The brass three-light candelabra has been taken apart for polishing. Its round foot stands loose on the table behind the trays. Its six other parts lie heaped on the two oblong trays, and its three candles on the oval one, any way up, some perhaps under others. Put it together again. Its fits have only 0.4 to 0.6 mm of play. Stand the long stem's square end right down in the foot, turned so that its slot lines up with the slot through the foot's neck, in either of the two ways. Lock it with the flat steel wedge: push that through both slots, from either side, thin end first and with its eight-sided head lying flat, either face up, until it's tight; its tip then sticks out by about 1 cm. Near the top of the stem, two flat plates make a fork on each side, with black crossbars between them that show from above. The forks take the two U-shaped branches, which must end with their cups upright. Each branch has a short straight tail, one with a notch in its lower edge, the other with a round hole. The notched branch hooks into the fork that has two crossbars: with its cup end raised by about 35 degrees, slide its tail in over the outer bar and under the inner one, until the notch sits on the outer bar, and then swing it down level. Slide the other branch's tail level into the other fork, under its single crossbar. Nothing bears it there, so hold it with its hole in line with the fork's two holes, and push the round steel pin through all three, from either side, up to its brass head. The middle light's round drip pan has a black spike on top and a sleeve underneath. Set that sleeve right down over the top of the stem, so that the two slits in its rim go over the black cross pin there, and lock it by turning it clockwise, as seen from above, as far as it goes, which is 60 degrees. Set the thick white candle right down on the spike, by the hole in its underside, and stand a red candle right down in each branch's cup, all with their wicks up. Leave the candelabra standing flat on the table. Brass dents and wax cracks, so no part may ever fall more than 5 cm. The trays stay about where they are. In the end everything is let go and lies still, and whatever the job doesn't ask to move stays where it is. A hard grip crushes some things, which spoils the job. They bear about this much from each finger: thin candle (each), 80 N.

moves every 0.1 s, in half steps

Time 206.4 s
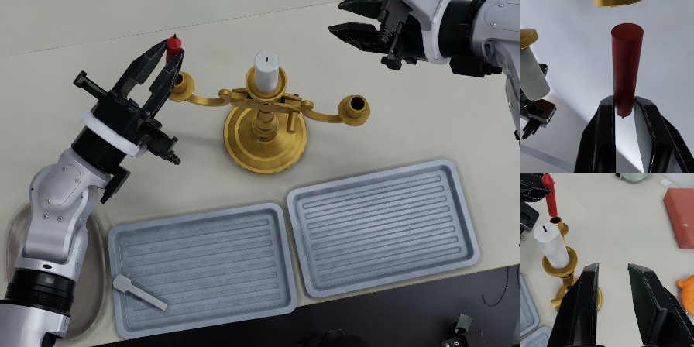C577 R521641319420550534540501592022e571636269 L482647315559483579419492558013e449651234

L498520500e499490504
L500518500e499486506
L498518500
L498518500
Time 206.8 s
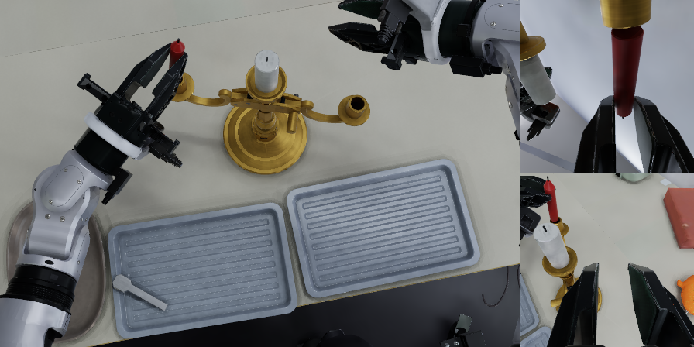C577 R521641319420550534540501592022e571636269 L482649315560484578420492560013e449650235

L496512499
L498508500
L500508500e499486506
L502508502e500484508
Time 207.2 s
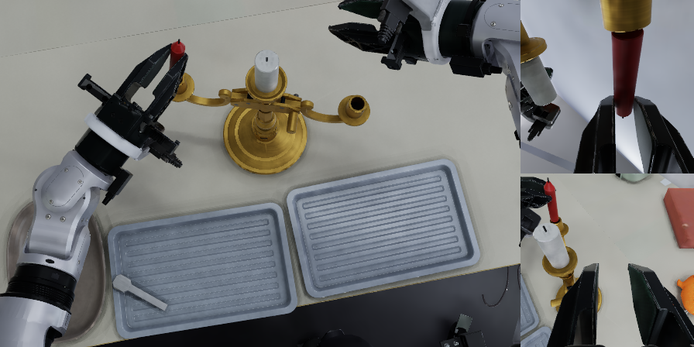C577 R521641319420550534540501592022e571636269 L482649315561483578420491560013e449649236

L502512502
L499512504
L501506504
L505506505
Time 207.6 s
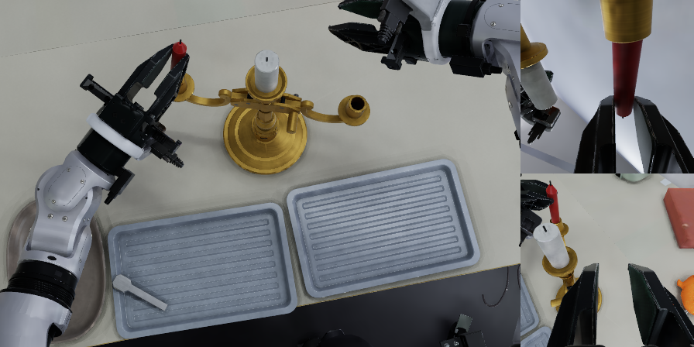C577 R521641319420550534540501592022e571636269 L483650316560484578420492560013e450648236

L503504505500500498490
L504504503501500496490
L498502498509502488490e509508508
L493502493514502482490e512518509
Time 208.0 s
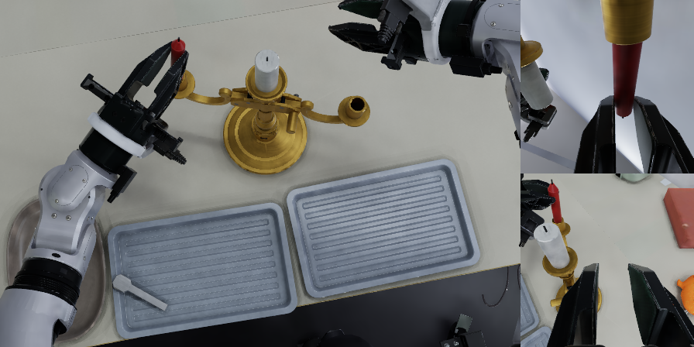C577 R521641319420550534540501592022e571636269 L482650316558479578419494559013e451650237

L488504489517500479490
L488502487517500479490
L488500489516502481490
L491504494511502488490
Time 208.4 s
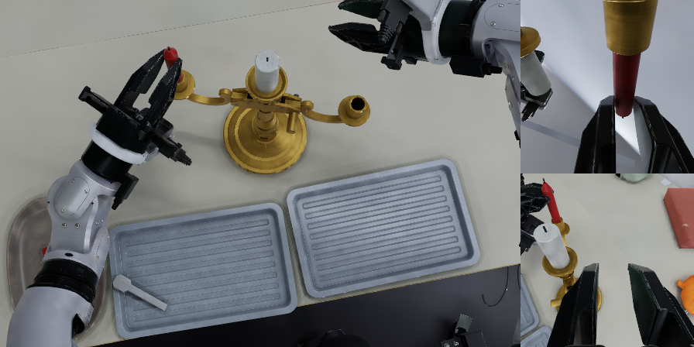C577 R521641319420550534540501592022e571636269 L480651314555465576419499558013e453654238

L495510497505500495490
L498514500
L500514500
L500512500
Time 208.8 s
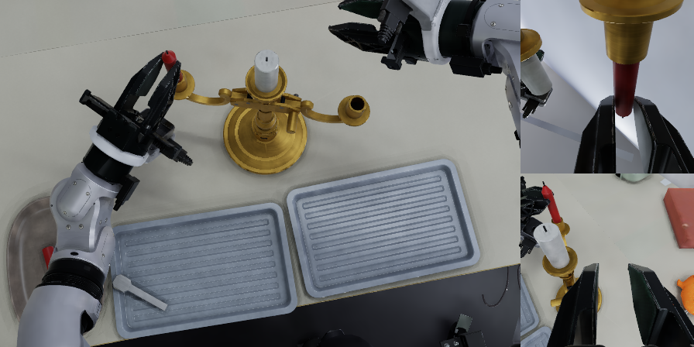C577 R521641319420550534540501592022e571636269 L480652314554463575419499558013e455656239

L500510500
L500510500
L500508500
L500506500
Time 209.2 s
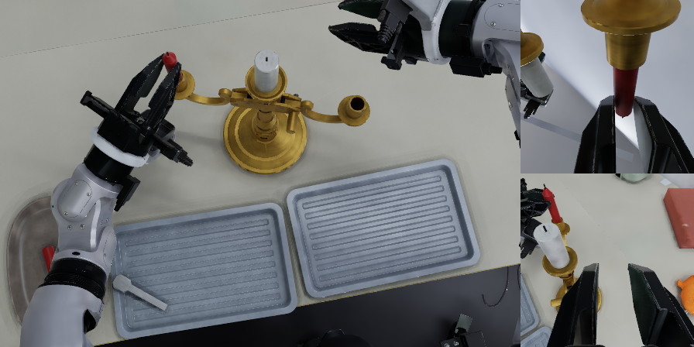C577 R521641319420550534540501592022e571636269 L480653314555462575419499558013e455657239

L500506498
L500506500
L500504500
hold
hold
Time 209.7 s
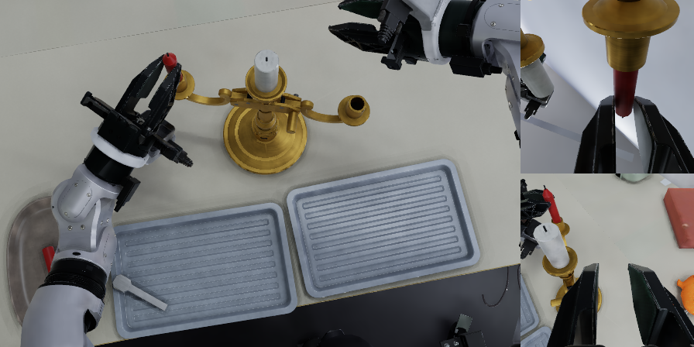C577 R521641319420550534540501592022e571636269 L480653314555463575419499558013e456657239

hold
L500502500500500502514
L500502500500500502513
L500502500500500502511
hold
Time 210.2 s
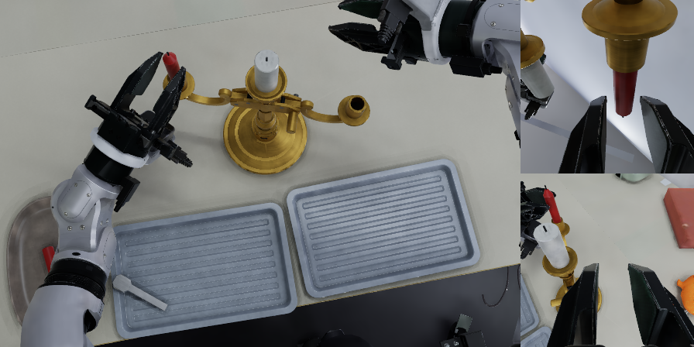C577 R521641319420550534540501592022e571636269 L480653314555463575419499558025e455657239

hold
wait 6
R516508491 L496504491
R531516480 L489508483
R548524463 L480514469498500500500
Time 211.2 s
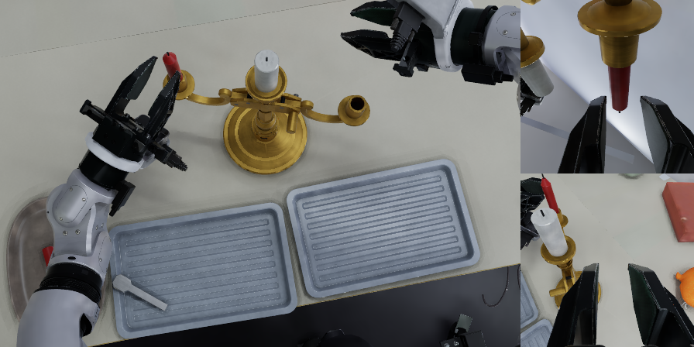C577 R525644318421551534541501591022e575638268 L478655313554464576418498558025e454657237

R552524454 L476518460
R541514461 L481514465498500498500
R539512461502496500500 L482514468493498496500
R547516459 L478514469486494497500
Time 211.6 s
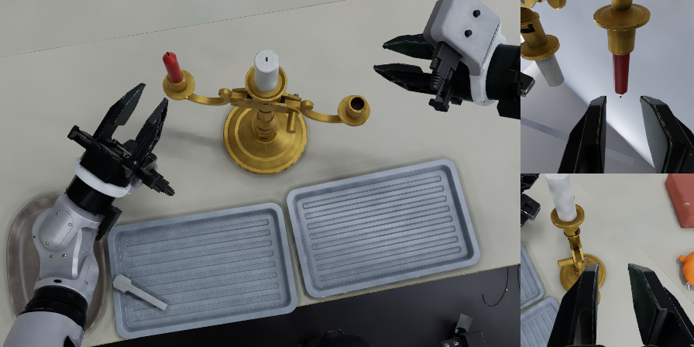C577 R534648311421551534541502591022e584643262 L474658306554467577418499557025e450657232

R551520460 L478518469484494499500
R546514456504496503500 L485522472478494499500
R550514455505496503500 L485526472471490502500
R544510464 L488524477473490501500
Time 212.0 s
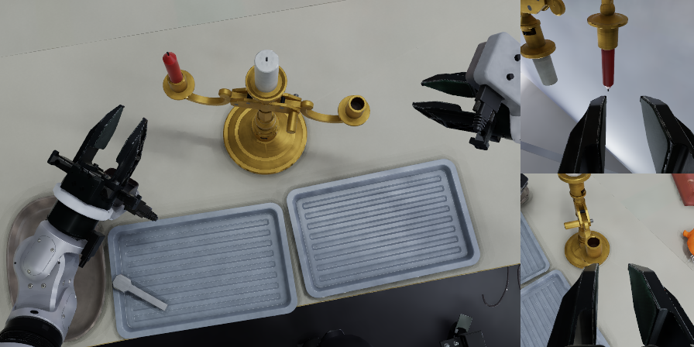C577 R544654304422553534541502591022e592646253 L469661302550479584415505552025e445651225

R535502468505498503500 L491528476469490500500
R534502472505498503500 L485532472465488501500
R527504479 L476536467458486504500
R512494492 L481540465457486501500
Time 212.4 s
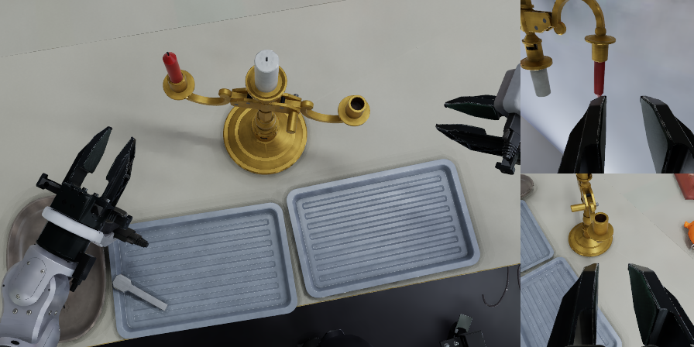C577 R549656300421551534540501592022e596648247 L465665297543497590411512543025e442643218

R502492498 L481540465455484501500
L477540465455482501500
L477540463455482501500
R504500499 L477540465457482501500
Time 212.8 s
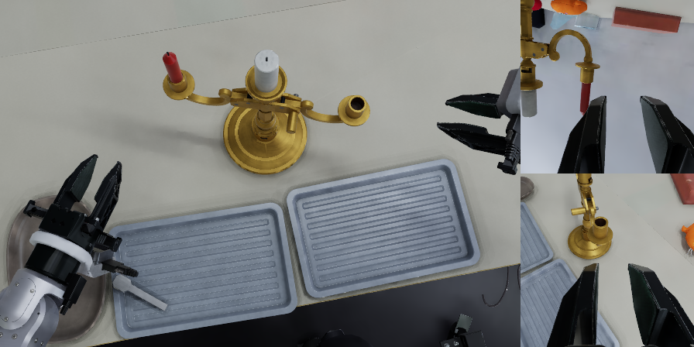C577 R549655300421550534540500592022e596648246 L460670291533521592406518530025e441634212

L477540465455482501500
L475540462455482501500
L473540462455482501500
L475540462455482501500
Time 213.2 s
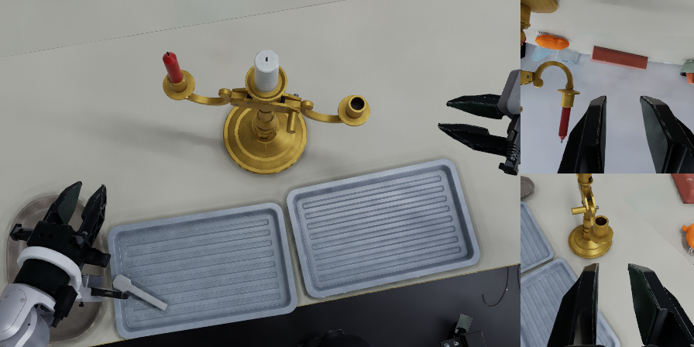C577 R549655300421550534540501592022e596648246 L455675285522545587403521514025e442628208

L475538462457482501500
L474538460457482501500
L472538459454482503500
L472538459454482503500
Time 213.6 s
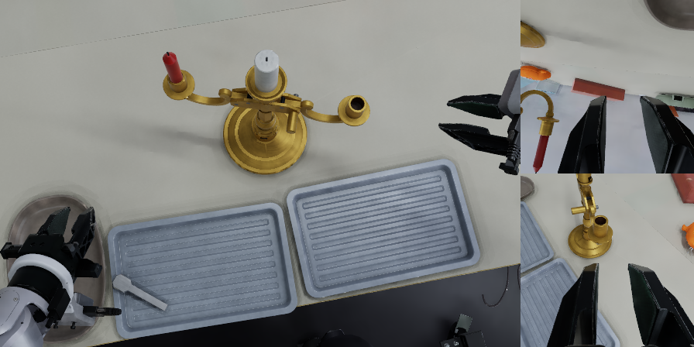C577 R549655300421550534540501592022e596648246 L451681279513565575402520500025e443625207

L472538459454482503500
L466536458456480503500
L468534459456480503500
L470536457456482503500
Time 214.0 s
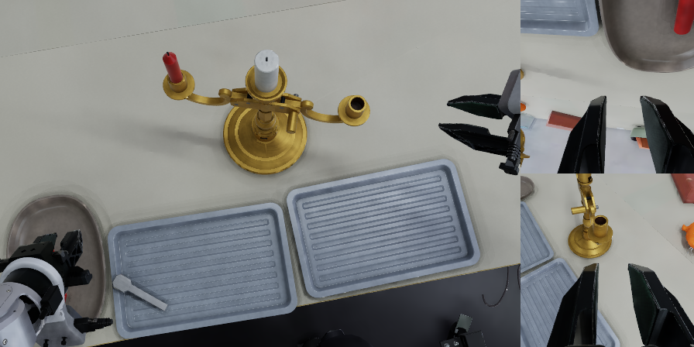C577 R549655300421550534540501592022e596648246 L446686273504582558402515485025e443625208

L472534457454482503500
L472532459458482504500
L479522471469486502500
L483520474475488501500
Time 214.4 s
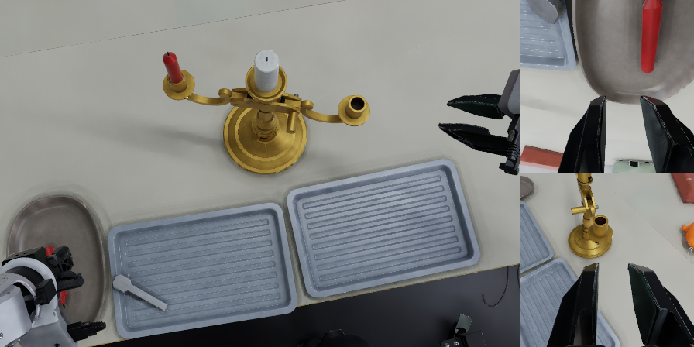C577 R549655300421550534540501592022e596648246 L442690267499592539404509475025e442628211

L486516479479490502500
L488516479480490500500
L490514482482492500500
L493512486486494499500
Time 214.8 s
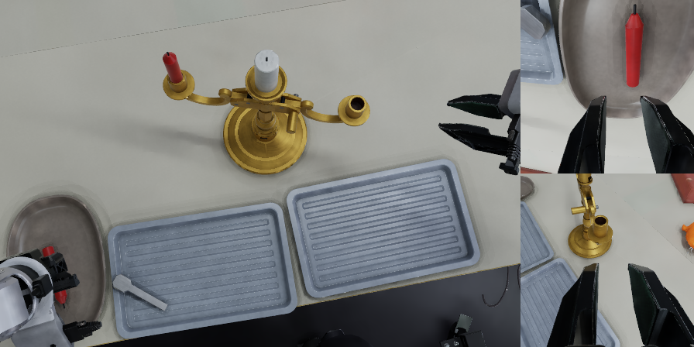C577 R549655300421550534540501592022e596648246 L440692265496595530405505470025e442629214

L493512484488494500500
L491512484486492499500
L491514484484492501500
L495512487488494500500
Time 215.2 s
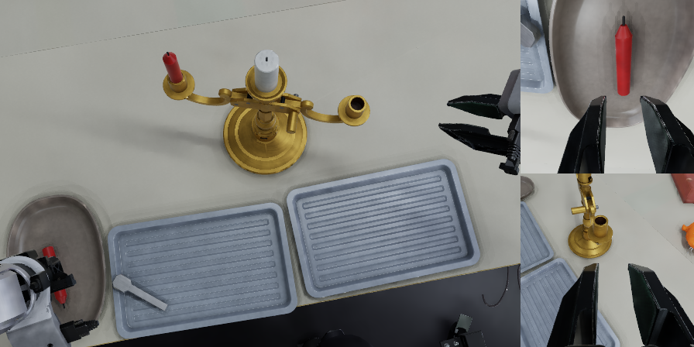C577 R549655300421550534540501592022e596648246 L439693263494597524406502467025e442630215

L498510489492496498500
L500506492
L499506494
L501506494
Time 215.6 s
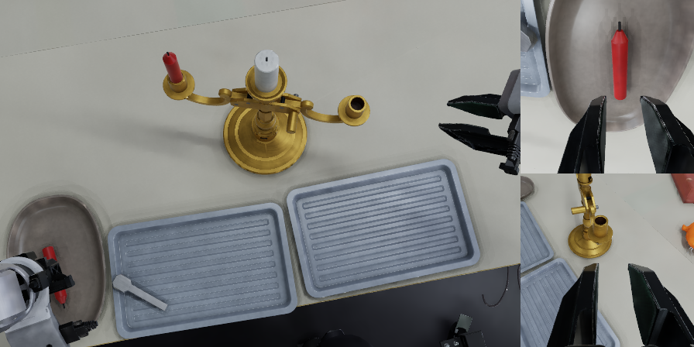C577 R549655300421550534540501592022e596648246 L438694263494598521406501466025e442630216

L501504496
L503504496
L502504498
L500502498
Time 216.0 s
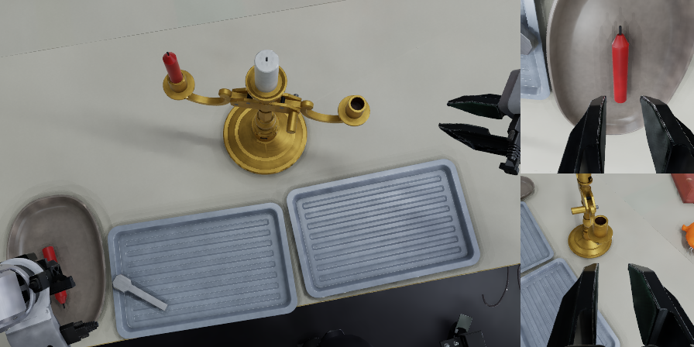C577 R549655300421550534540501592022e596648246 L439694262494598520406502466025e442630216

hold
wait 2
L500510502494500499510
L497518505490498498510
L494528509488498498500
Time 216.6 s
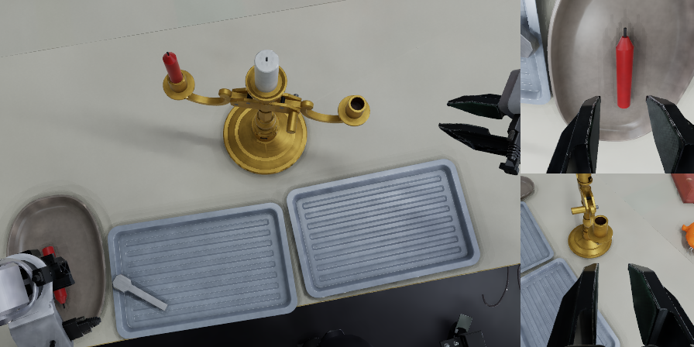C577 R549655300421550534540501592022e596648246 L439696263496598518406502466034e442632218

L491528506488498498496
L489522504492498500495
L491518502
L491516502498500502500
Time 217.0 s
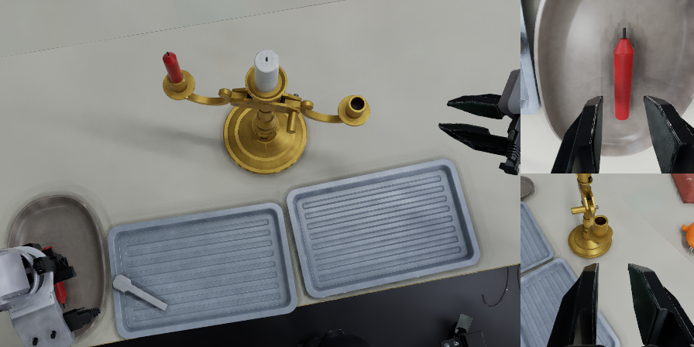C577 R549655300421550534540501592022e596648246 L438700264497599512407501464030e442635222

L495518503
L493514503
L494514501
L496516501
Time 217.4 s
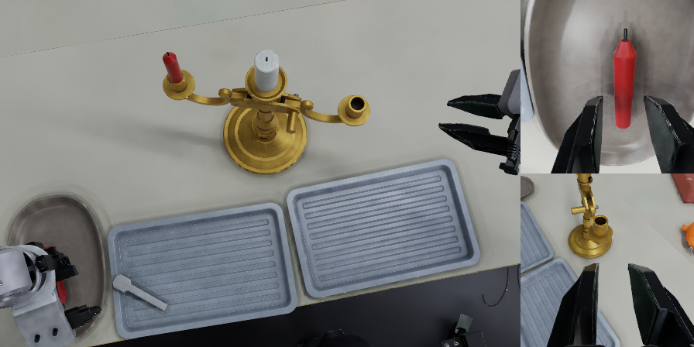C577 R549655300421550534540501592022e596648246 L438703264497599512407501464030e443636224

L496512501
L498506502
L496502501
L498502500498500502490
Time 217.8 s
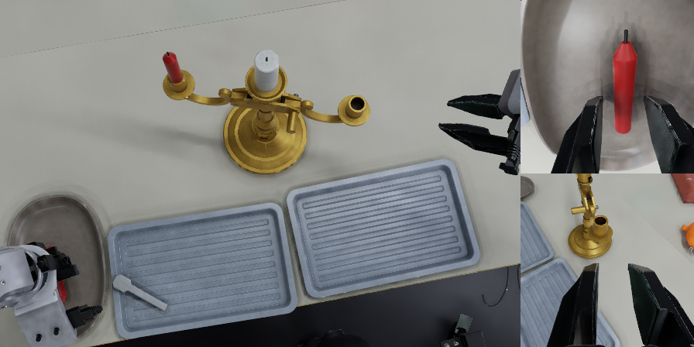C577 R549655300421550534540501592022e596648246 L438704264497599512407501464029e443637224

L498502500498500502490
L498500500500500502479
L500500500500500500484
L500500500500502500492
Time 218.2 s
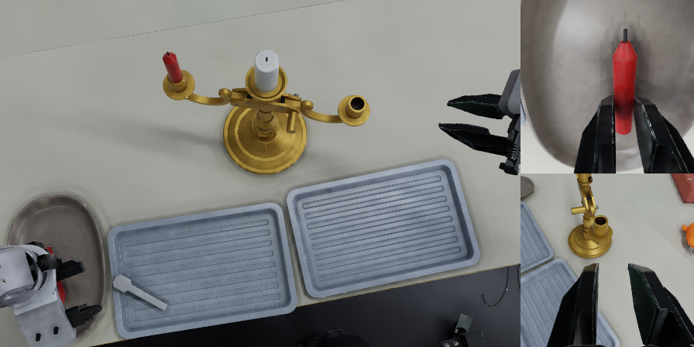C577 R549655300421550534540501592022e596648246 L437704264496599511407500463013e443637224

L498500500500500500493
L500498500500500500493
L500498500
hold
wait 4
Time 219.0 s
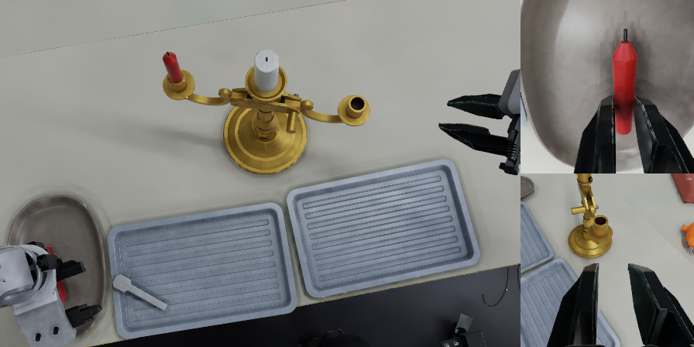C577 R549655300421550534540501592022e596648246 L437704264497599511407501464013e443637224

hold
hold
L500488502
L500474502
L506454501499498496490
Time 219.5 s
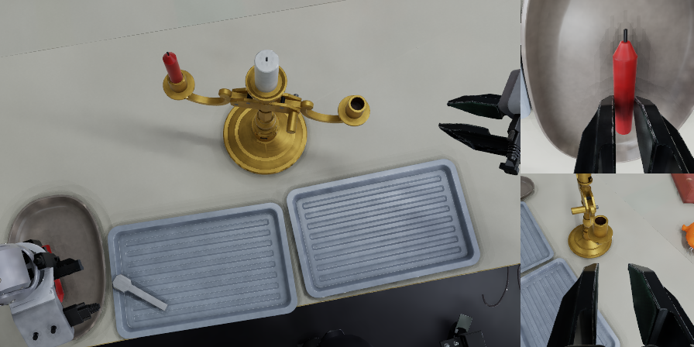C577 R549655300421550534540501592022e596648246 L437701265496599511407501463013e443636224

L514444503497496493490
L529446510497490483490
L538454512495482476490
L550466516492476470490
